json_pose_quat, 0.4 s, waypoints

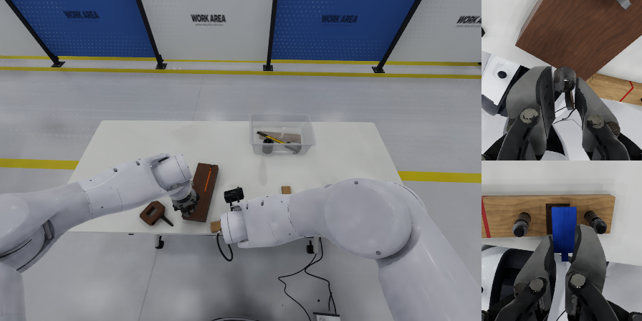R 410 7 45, 32 -2 -95, 23 -97 10, 19. L 444 209 84, -1 -3 -100, 52 -85 2, 17. Camera 174 14 808, 56 2 -83, 3 -100 -1
{"right": {"position": [0.410, 0.007, 0.045], "rotation": [0.032, 0.979, 0.123, 0.161], "gripper": 0.019}, "left": {"position": [0.444, 0.209, 0.084], "rotation": [0.011, 0.962, 0.272, -0.011], "gripper": 0.017}}

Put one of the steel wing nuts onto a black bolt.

{"right": {"position": [0.411, 0.008, 0.046], "rotation": [0.032, 0.978, 0.124, 0.164], "gripper": 0.015}, "left": {"position": [0.425, 0.314, 0.104], "rotation": [-0.002, 0.879, 0.477, -0.002], "gripper": 0.000}}
